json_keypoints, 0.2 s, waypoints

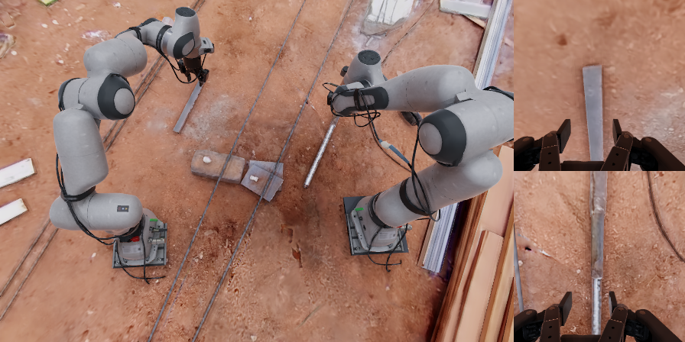R 425 -367 126, 0 0 -100, -47 -88 0, 52. L 634 251 74, -16 9 -98, -46 -89 -1, 58. Camera -167 15 1263, 29 -2 -96, -5 -100 0
{"right": {"points": [425.3, -367.3, 245.6, 442.0, -335.5, 125.6, 408.4, -399.2, 125.6]}, "left": {"points": [653.2, 240.0, 191.9, 616.6, 216.1, 73.5, 652.3, 285.2, 74.1]}}

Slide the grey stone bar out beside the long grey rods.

{"right": {"points": [425.3, -367.3, 245.7, 442.1, -335.3, 125.7, 408.3, -399.3, 125.7]}, "left": {"points": [652.4, 240.7, 238.3, 615.3, 216.8, 120.2, 651.2, 285.7, 120.5]}}
